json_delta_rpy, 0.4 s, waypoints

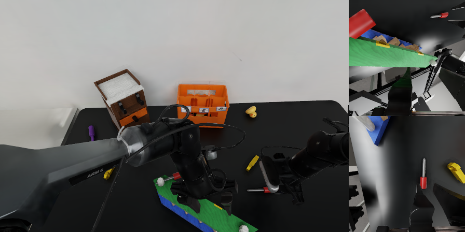R 230 -244 47, -3 18 -98, 100 -1 -4, 29. L 147 -31 164, -34 -35 -88, -15 -90 41, 67. Camera 27 36 628, 65 3 -76, -1 -100 -4

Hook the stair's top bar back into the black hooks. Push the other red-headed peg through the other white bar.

{"right": {"position": {"x": 8.3, "y": -8.3, "z": 5.6}, "rotation": {"roll": -0.7, "pitch": -1.9, "yaw": -0.6}}, "left": {"position": {"x": 4.1, "y": 10.4, "z": -6.3}, "rotation": {"roll": 7.4, "pitch": 8.6, "yaw": 22.2}}}
